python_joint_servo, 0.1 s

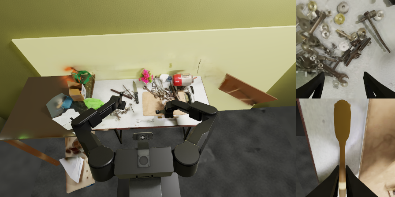R joints -70 37 97 -79 -57 39 60, 448 -195 49, 2 1 -100, 100 -2 2, 10. L joints 63 -34 -79 79 73 27 -71, 535 201 87, 17 -4 -98, -28 -96 -1, 59. Camera -195 -30 1263, 57 0 -82, -4 -100 -2
right.servo_j([-1.230, 0.649, 1.701, -1.385, -0.994, 0.677, 1.052])
right.gripper.move(0.010)
left.servo_j([1.098, -0.593, -1.372, 1.377, 1.273, 0.477, -1.234])
left.gripper.move(0.059)

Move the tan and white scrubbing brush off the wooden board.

right.servo_j([-1.198, 0.633, 1.717, -1.356, -0.965, 0.674, 1.018])
right.gripper.move(0.003)
left.servo_j([1.095, -0.593, -1.373, 1.377, 1.273, 0.479, -1.234])
left.gripper.move(0.060)
